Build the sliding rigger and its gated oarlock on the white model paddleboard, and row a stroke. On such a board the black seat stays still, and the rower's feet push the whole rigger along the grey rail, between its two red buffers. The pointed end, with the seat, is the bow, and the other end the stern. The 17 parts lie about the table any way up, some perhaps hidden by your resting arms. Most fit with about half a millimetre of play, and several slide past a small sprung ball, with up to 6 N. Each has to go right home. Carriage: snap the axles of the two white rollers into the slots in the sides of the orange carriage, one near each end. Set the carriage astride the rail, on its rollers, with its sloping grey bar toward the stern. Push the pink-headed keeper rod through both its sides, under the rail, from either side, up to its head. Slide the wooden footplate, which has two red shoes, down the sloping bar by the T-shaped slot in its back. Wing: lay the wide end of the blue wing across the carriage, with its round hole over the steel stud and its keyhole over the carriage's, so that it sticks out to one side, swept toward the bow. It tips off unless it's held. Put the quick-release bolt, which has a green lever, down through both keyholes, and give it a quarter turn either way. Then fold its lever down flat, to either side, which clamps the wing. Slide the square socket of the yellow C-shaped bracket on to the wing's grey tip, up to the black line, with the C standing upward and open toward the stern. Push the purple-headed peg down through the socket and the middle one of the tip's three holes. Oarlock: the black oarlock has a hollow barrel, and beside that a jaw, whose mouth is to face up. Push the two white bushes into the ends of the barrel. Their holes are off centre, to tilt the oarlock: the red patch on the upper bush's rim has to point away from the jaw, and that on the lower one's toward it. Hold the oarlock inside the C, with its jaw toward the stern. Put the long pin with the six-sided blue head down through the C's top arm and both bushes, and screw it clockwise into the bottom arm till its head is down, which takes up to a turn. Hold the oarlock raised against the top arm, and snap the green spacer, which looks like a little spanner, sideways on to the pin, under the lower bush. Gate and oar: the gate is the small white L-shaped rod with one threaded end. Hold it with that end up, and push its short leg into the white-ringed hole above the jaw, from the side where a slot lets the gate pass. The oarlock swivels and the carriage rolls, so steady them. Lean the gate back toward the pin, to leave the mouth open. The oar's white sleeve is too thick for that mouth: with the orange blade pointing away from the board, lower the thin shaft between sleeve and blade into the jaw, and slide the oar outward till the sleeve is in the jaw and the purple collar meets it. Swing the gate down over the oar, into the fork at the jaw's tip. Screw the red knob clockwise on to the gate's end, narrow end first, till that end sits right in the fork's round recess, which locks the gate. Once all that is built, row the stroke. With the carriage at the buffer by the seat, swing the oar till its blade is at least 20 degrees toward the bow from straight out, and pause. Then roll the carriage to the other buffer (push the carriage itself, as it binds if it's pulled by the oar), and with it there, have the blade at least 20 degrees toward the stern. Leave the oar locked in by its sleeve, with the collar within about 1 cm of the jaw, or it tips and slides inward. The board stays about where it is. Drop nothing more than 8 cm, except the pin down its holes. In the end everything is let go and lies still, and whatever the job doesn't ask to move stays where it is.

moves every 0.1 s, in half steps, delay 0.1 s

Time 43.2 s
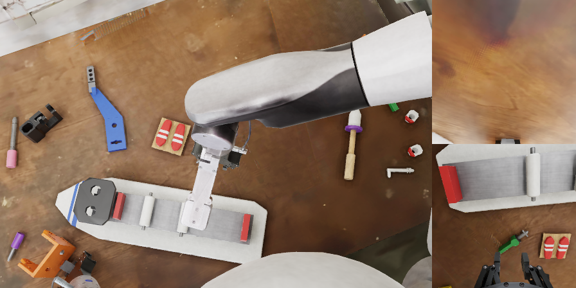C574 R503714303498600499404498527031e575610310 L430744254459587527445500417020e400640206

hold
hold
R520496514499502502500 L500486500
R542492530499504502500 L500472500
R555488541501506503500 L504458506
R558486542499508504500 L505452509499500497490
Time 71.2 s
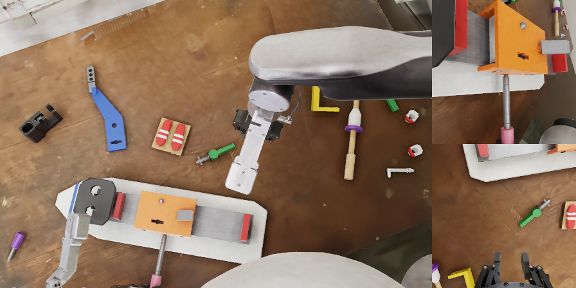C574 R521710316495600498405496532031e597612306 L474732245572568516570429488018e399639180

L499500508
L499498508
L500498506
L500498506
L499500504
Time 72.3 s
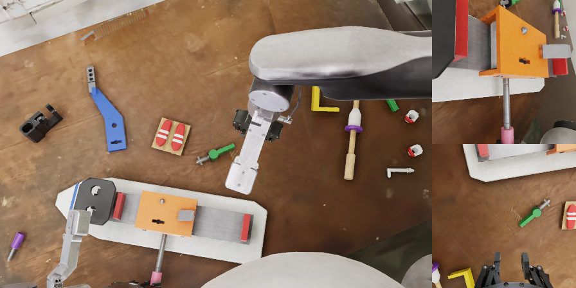C574 R521710316495600498405496532031e597612306 L475732246572568515570429488018e399639181

L502498518
L502500518
L502500518
L502500518
L502500516
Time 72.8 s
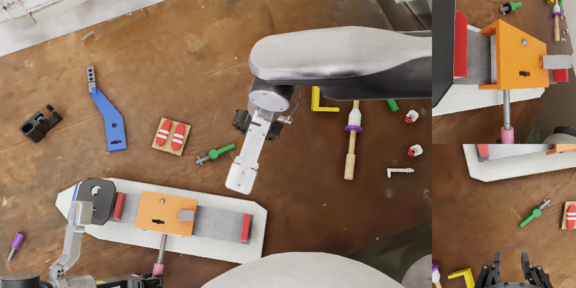C574 R521710316495600498405496532031e597612306 L475732250572568516570429488018e399640185

L502500516
L502500516
L502500518
L502500516
L502500516
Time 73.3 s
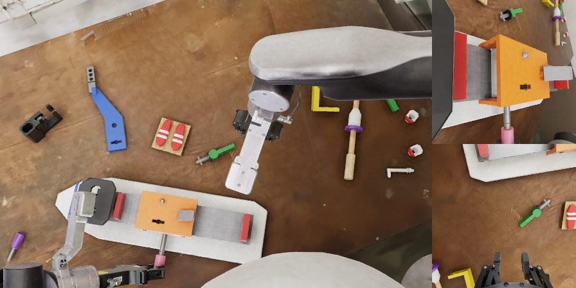C574 R521710316495600498405496532031e597612306 L476732254572568516570429488018e399641189

L502500516
L502500518
L502500518
L502500516
L502500516
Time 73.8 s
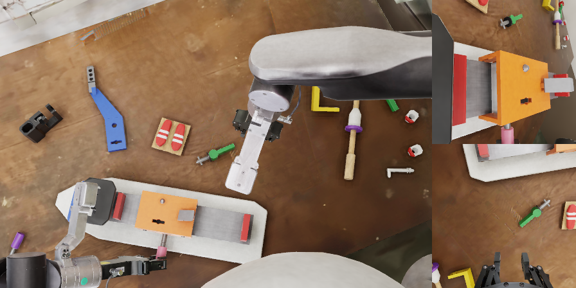C574 R521710316495600498405496532031e597612306 L477732259572568516570429488018e399642192

L502500516
L502500512
L503500510
L502500512
L500500511
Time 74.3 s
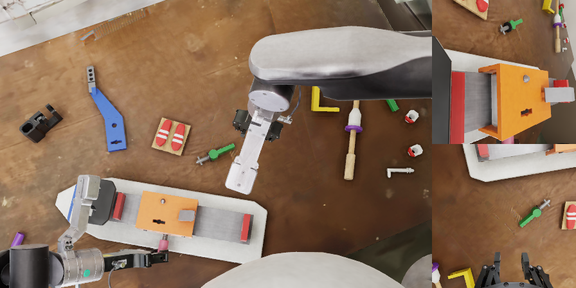C574 R521710316495600498405496532031e597612306 L478732262572568516570429488018e399642195

L500500506
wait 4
L499500502
L500500506
L500500506
L500500504
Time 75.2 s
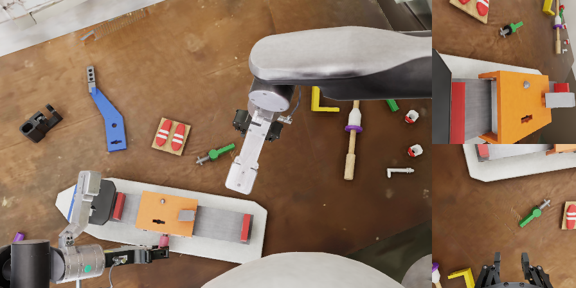C574 R521710316495600498405496532031e597612306 L478732263572568516570429488018e399642197

L500500504
L500500504
L500500504
L502500507
L500500504
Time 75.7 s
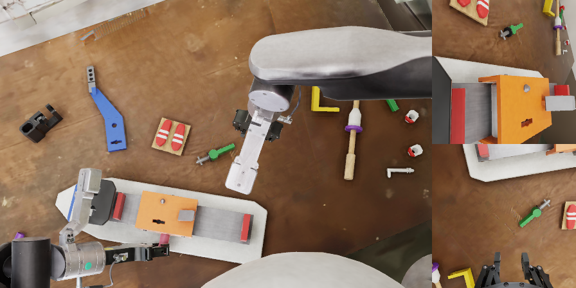C574 R521710316495600498405496532031e597612306 L478732264572568515570429488018e399643198

L499500504
L499500504
L499500504
L499500504
L499500504
L499500504
L499500504
L499500504
L499500504
L499500504
L499500504
L499500504
hold
L499500502
L492500503
L483500504
L474500505
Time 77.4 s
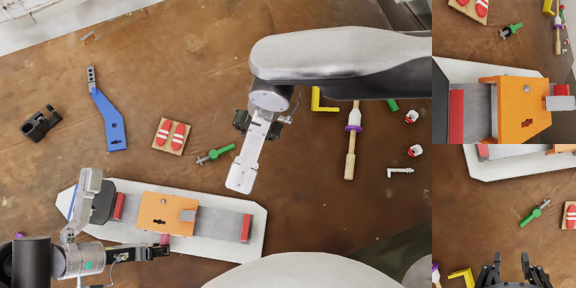C574 R521710316495600498405496532031e597612306 L477732264572568515570429488018e399643198

L472500506
L479500505
L481500505
L481500505
L481500505
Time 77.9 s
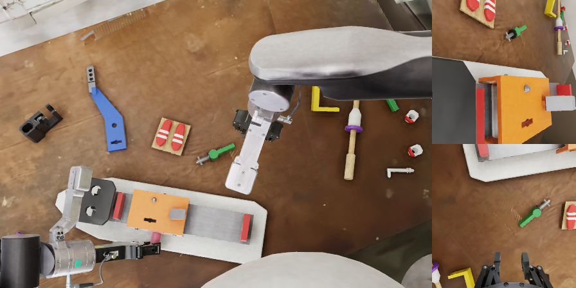C574 R521710316495600498405496532031e597612306 L473732265572568515570429488018e399642197

L483500504
L483500504
L483500504
L485500505
L486500503
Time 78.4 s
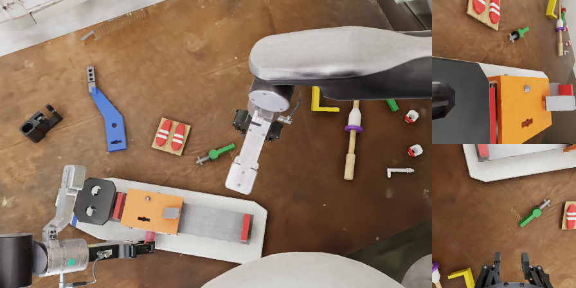C574 R521710316495600498405496532031e597612306 L470732266572568515570429488018e399642197

L490500503
L492500503
L495500502
L495500502
L495500502
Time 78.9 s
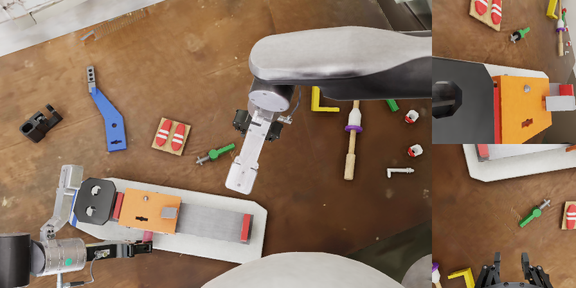C574 R521710316495600498405496532031e597612306 L469732266572568515570429488018e399641197

L495500502
L495500502
L495500502
L495500502
L495500502
L497500503
L497500503
L497500503
L497500503500498500514
L497500503500498500509
L497500501500500500506
L503500493
L505500493
L506500491
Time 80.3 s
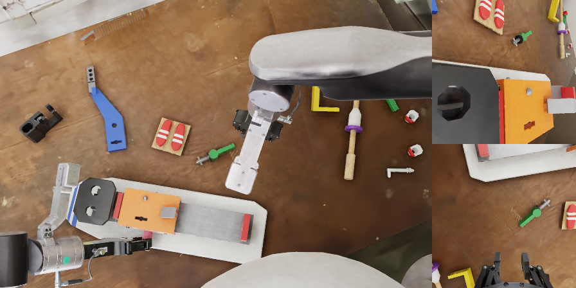C574 R521710316495600498405496532031e597612306 L468732267571568517570430488026e399641196

L495490490
L486480486
L482466484497502501500
L485458483497506503500
L503438486496516509540
L521424485495522513540
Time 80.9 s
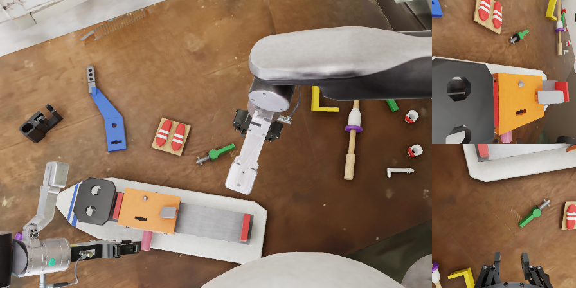C574 R521710316495600498405496532031e597612306 L464724264569572511573433487039e399636194

L536412491495528517531
L540414490495532519512
L533434513496530520500
L522460537499526523500
L509490553502518522500e525450594
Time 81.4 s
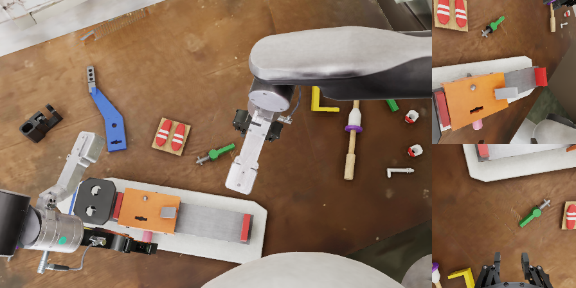C574 R521710316495600498405496532031e597612306 L471706267554584494580446471069e400628205

L502508561503512519500e530456587
L494518558503510519500
L498520559502510518500
L498522559502510518500
L499524558502510516500e545474571
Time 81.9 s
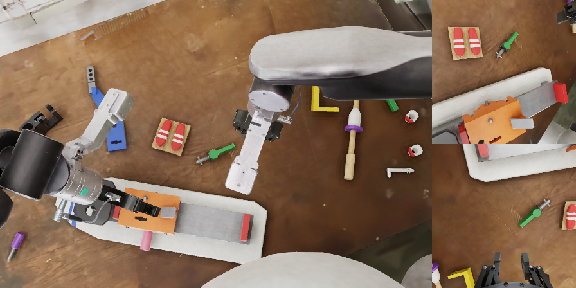C574 R521710316495600498405496532031e597612306 L469709285538592495585463462069e408620225

L503516529499506508500e535466546
L498514533502504512500
L500522549505504515500
L501528556506506517500
L512536550507498516500e550488552
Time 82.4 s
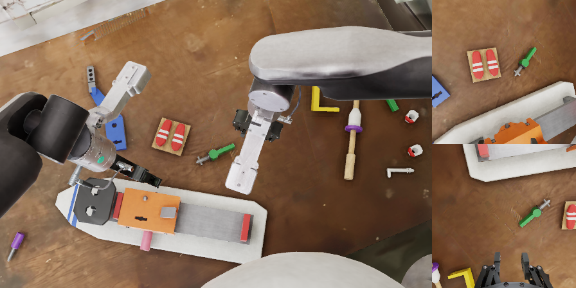C574 R521710316495600498405496532031e597612306 L468713300526596499587476457069e418617238

L521542549510492513500e551486546
L515538543512494513500
L519540540513492511500
L522544532512490509500
L523540522508492507500
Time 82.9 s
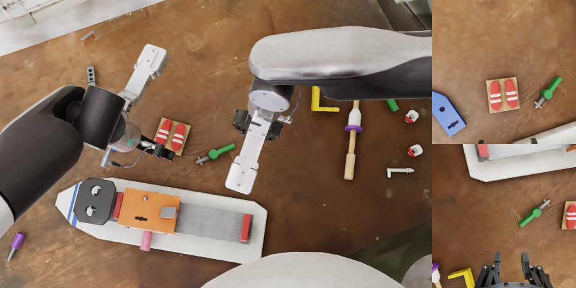C574 R521710316495600498405496532031e597612306 L472721313516598513592490463069e426617247

L518532516507494505500
L512522503
L509520499499498502500
L510520506501496503500
L513522505501498503500e500534504
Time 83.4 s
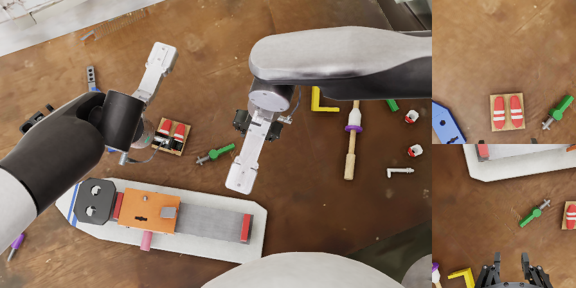C574 R521710316495600498405496532031e597612306 L475726319511597521595496468069e430621250

L510520502501498503500e495536502
L512518498500498500500
L509516499500498500500
L511516500502498501500
L511516500e497528501
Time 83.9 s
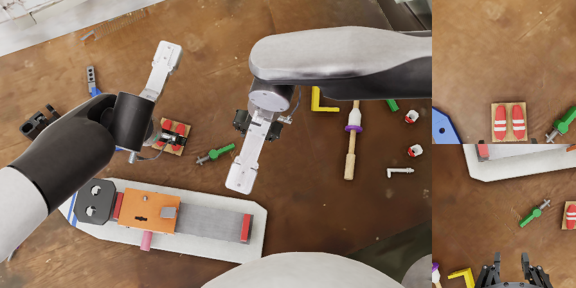C574 R521710316495600498405496532031e597612306 L476729323507596525596500471069e431626251

L509512493e496524499
L506512490
L502508490
L504508491
L504508489
L504508489
L504508489
L504508489
L504508489
L504508489
L504508489
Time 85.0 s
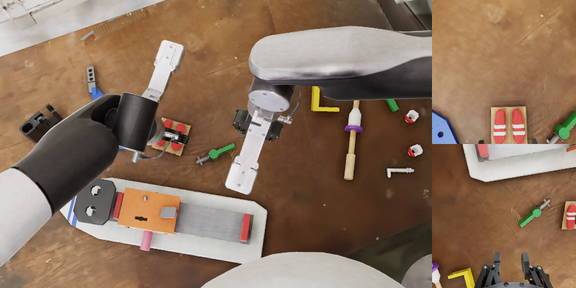C574 R521710316495600498405496532031e597612306 L477729323507596525596500471069e431628251

L504506491
L502504494
L501502496
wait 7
L499512502502498501500
L501522503
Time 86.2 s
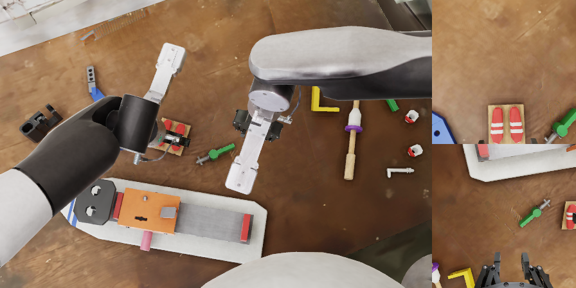C574 R521710316495600498405496532031e597612306 L477731322508597525596500471069e431630252

L504528506
L505528509
L504522506e500530500
L502516505e497530497
L500514506
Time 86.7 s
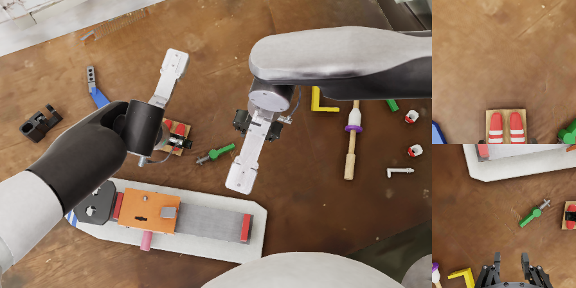C574 R521710316495600498405496532031e597612306 L478737323507597525596500471069e432634252

L499514508
L502510505
L503512503
L502512507
L502510507
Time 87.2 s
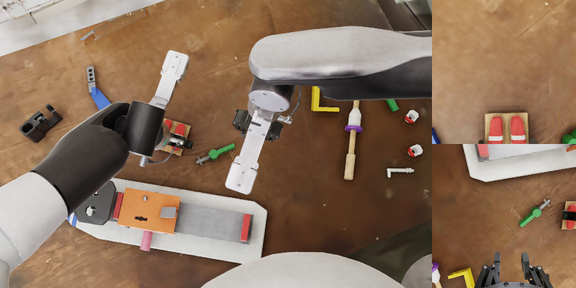C574 R521710316495600498405496532031e597612306 L478740324507597525596500471069e433637252

L500504504503500499460e497512497
L499500502503500499460e495510496
L500502500500500500460
L499500502500500500460
L499500502500500500460
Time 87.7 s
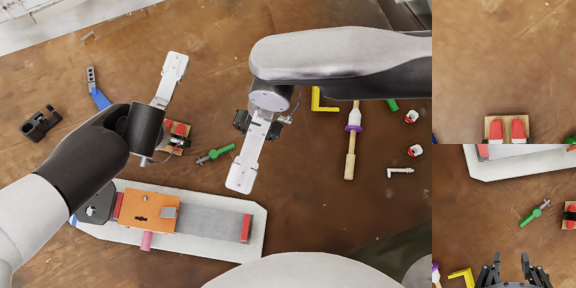C574 R521710316495600498405496532031e597613306 L478741324508596525596500471059e433639252

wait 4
R494506489494500509500e512512498
R476520458482498525500e536536497
R459528419467496545500e560566489
R450518398457502560500e581582474
R452494397454510568500e595584456
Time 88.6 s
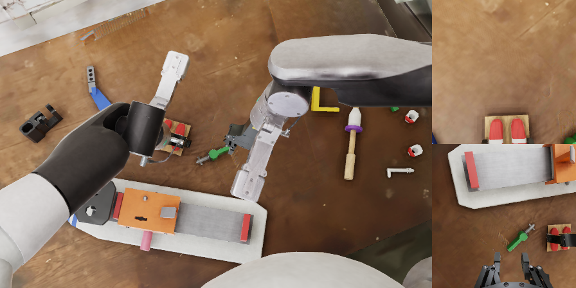C574 R511713302464591478410472534031e608622302 L478741324508596525596500471059e433639252

R466468418456518567500e595572439
R483450444461524560500e585552431
R497450471473524547500e568530437
R505470487485516526500e540514458
R505490493493506508500e516506482
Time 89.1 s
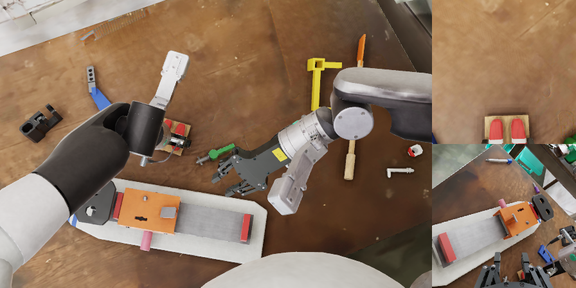C574 R506702290423555467438447557031e626635290 L478741324508596525596500471059e433639252

R501498496
hold
hold
hold
R516506524
R532510549
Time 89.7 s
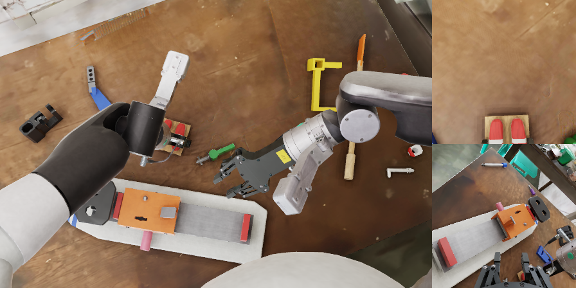C574 R507702290423554466438447558031e627635289 L478741324508596525596500471059e433639252

R538514567
R537514564500504500500
R536514561
R537516560498504499500
R534516554
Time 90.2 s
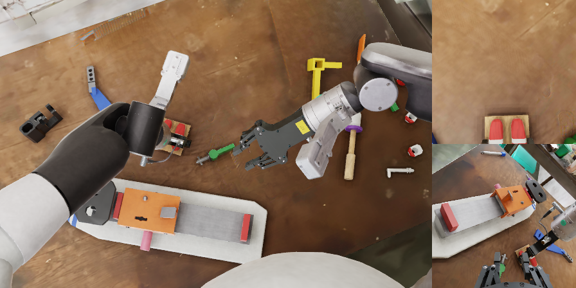C574 R517705306422553467439447559031e628635288 L478741324508596525596500471059e433639252

R529514546
R524512537
R512508520
R509506516501502498500
R512506518
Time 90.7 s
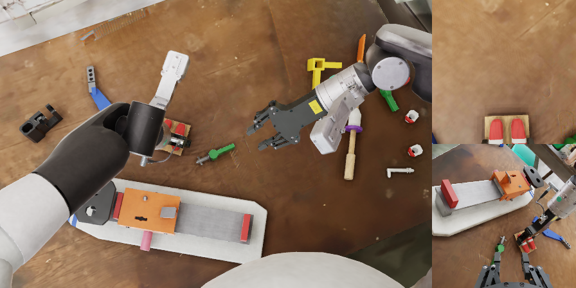C574 R522707314422554468439448560031e627636289 L478741324508596525596500471059e433639252

R512504520
R509504514
R508504512
R506506511
R506506511
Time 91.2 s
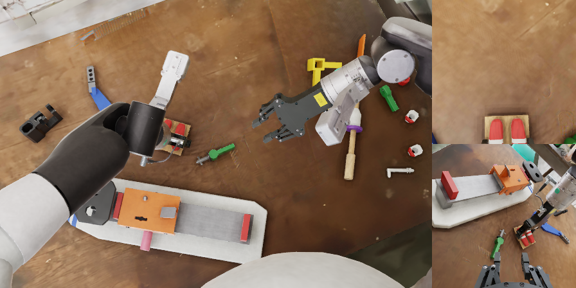C574 R524707317422554469440447560031e626636290 L478741324508596525596500471059e433639252

R506504511
R505504509498502499500
R503504503
R502504501
hold
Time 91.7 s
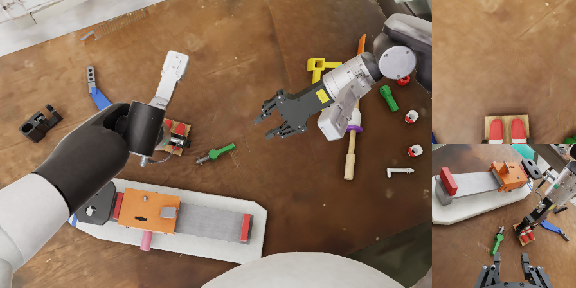C574 R525708319422554469440448561031e626636290 L478741324508596525596500471059e433639252

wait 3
L500486500
L500472500
L496456500503502499490
L487448501507504498490
L463452496513510499490
L446456496519516497490
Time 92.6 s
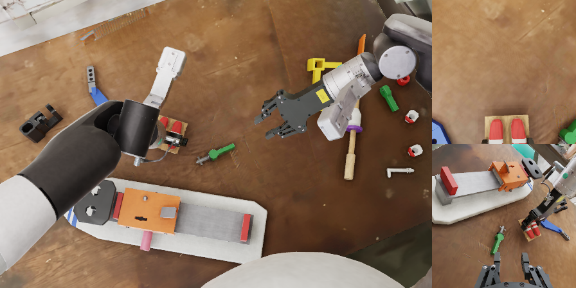C574 R525708319422554469440448561031e626636290 L475732324509595530594501467059e427634248

L454470492514510497490e446494453
L449474493516510498490e446498446
L447476488517516494490
L440476489517514496490
L439470491519514497490
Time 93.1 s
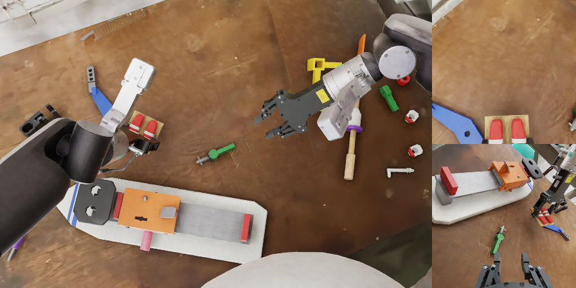C574 R525708319422554469440448561031e626636290 L461726322516589543589505455059e413631234

L435470490521516495490
L437472490519514497490
L438472488519514497490
L437468490521516495490e469502432
L437474490519512497490e474508436
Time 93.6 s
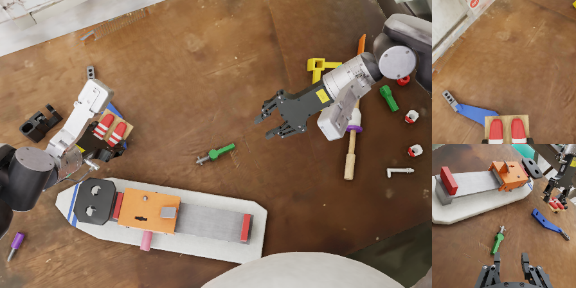C574 R525708319422554469440448561031e626636290 L445720319527579555581512442059e404628219

L439472491521512495490
L438468488523518496490
L446476489518512498490
L472460493520510504490
L497444490527516508490
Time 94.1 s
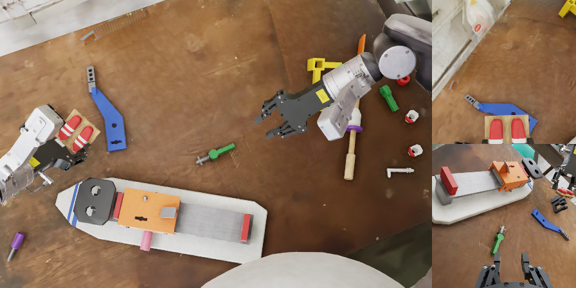C574 R525708319422554469440448561031e626636290 L433713317536567565573523435059e400629206

L520432488532518511490
L535428488532516512490
L543426489532516512490
L541424488533518513490e498504452
L540426486533516513490e497508454
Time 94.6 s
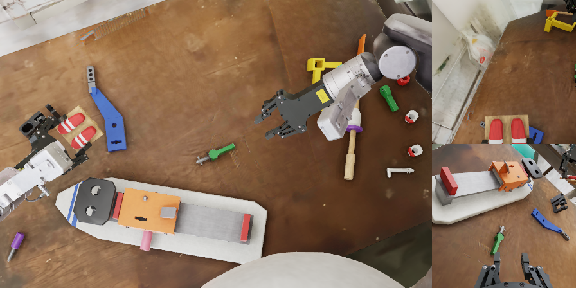C574 R525708319422554469440448561031e626636290 L441696313540552576556551435059e398627195

L542428486532516512490
L545430485531516514490
L540424490533516513490
L541424488532518512490
L539424488532516512490
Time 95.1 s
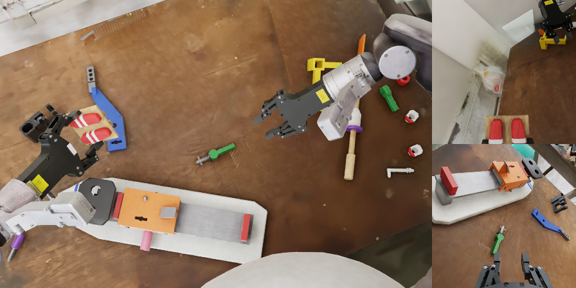C574 R525708319422554469440448561031e626636290 L451679310547535581539575446059e398628186

L541424488533516513490
L542426486533516515490
L542424486533516515490
L542424486533516513490e501508486
L542426486533516513490e502508490
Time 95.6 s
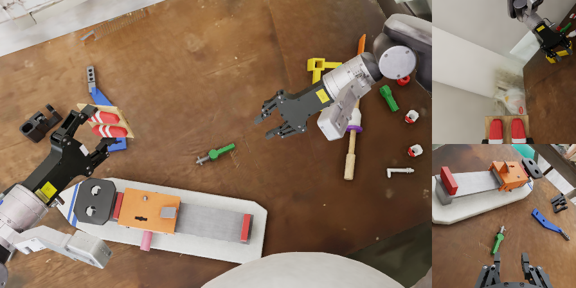C574 R525708319422554469440448561031e626636290 L462661306556517581520592467059e399627182

L543430485532516512490
L542432486531518514490
L540432486533518515490
L537460489528520517490
L534488490525522518490
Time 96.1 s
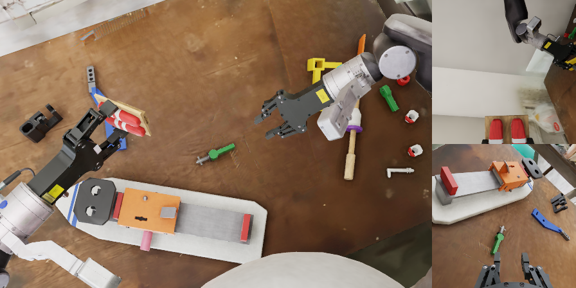C574 R525708319422554469440448561031e626636290 L472647302568504573503600492059e399628183

L526516495522522521490
L524538494517524522490
L523546496515526521490
L522548498515524521490
L522546498515524521490e501518541
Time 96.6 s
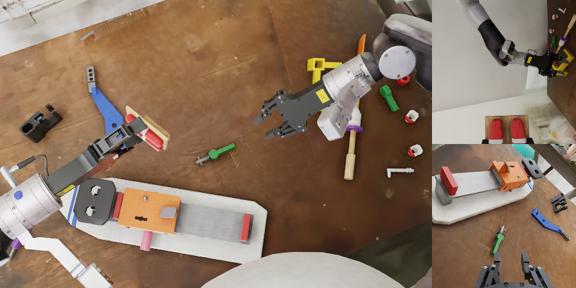C574 R525708319422554469440448561031e626636290 L478655301580507559484598510059e398628191

L523546496515526521490e503518542
L522544498515524521490
L525544497515524521490
L525542497517526522490
L525546497517526522490
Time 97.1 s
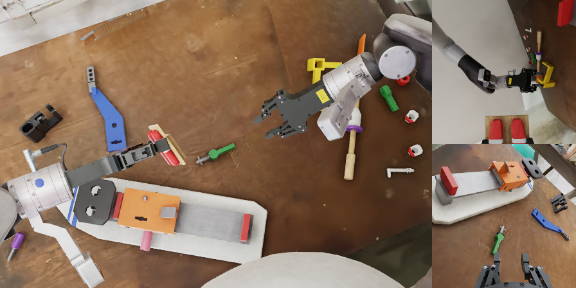C574 R525708319422554469440448561031e626636290 L484670299590520539467589532059e399631204

L525544497517524522490
L525544497515524521490
L522544498517524522490
L522544498517524522490
L525542497517526522490
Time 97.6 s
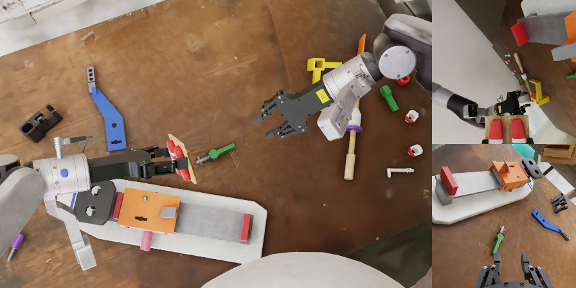C574 R525708319422554469440448561031e626636290 L489683297591535522459574553059e402632215

L527542498517526522490
L524542499517526522490e518506542
L524540499517526522490e519506540
L525538497516524519490
L525532497515520517490
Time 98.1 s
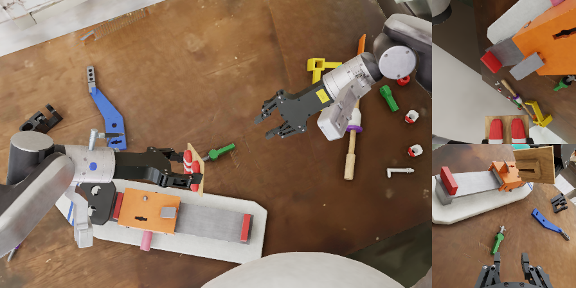C574 R525708319422554469440448561031e626636290 L494695296586550508460558571059e406632225

L518524498510514513490
L513516501513516511490
L509514499513516511490
L510510497511514511490
L508506497510512508490
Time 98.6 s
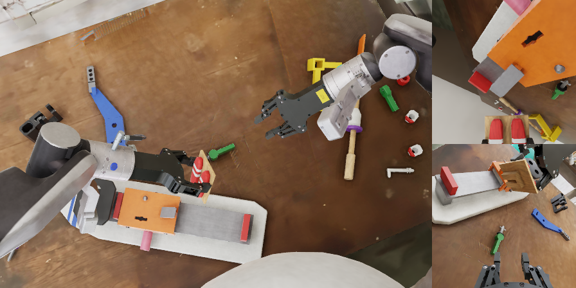C574 R525708319422554469440448561031e626636290 L497703295579561501465544582059e410631231

L507498494510512506490
L503494488510514506490
L501492486512516507490
L503492488512516507490
L504490495507508505490
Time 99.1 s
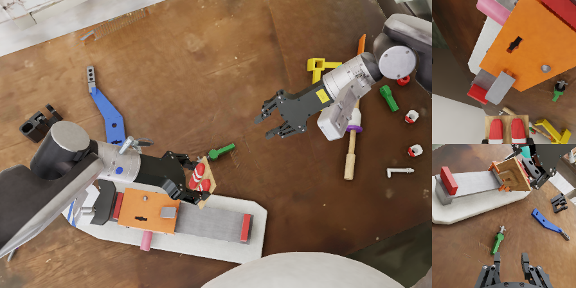C574 R525708319422554469440448561031e626636290 L497704292574567497473535590059e411629232

L504492500
L504494501
L504494501
L504494501
L504494501
L504494501
L502494501
L502494501
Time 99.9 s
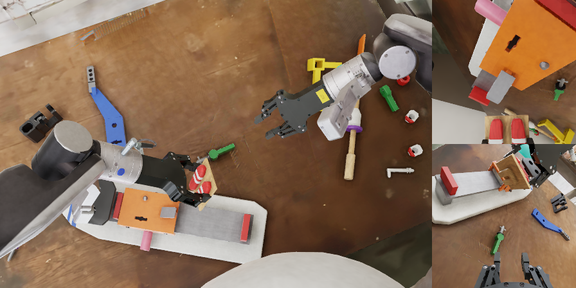C574 R525708319422554469440448561031e626636290 L497703291574568497473534590059e411628232

L502496501
L501496503
hold
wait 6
L496498488509514506490
L493494474516526513490
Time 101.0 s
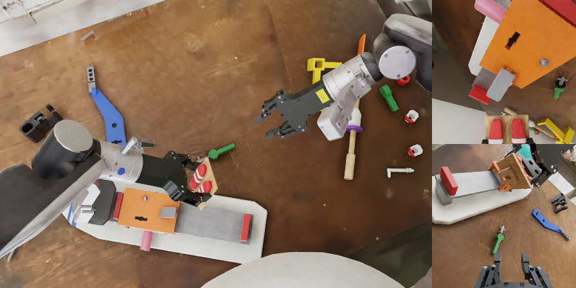C574 R525708319422554469440448561031e626636290 L497703291572569496476530592059e411626232

L494492467519530516490
L494492467519530516490
L494492467520528514490
L494492467520528514490
L491492468518528516490
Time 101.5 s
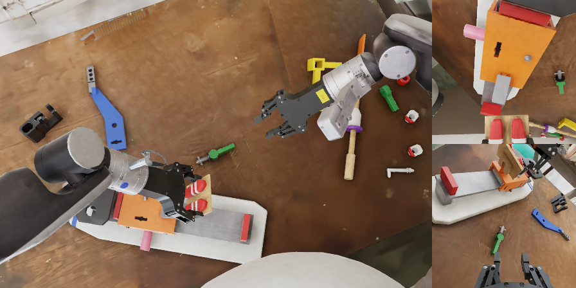C574 R525708319422554469440448561031e626636290 L495701284561579492496512599059e411620231

L491492473516526513490
L495496481512518509490
L493502484508512507490
L490506487507510505490
L489504489505508504490
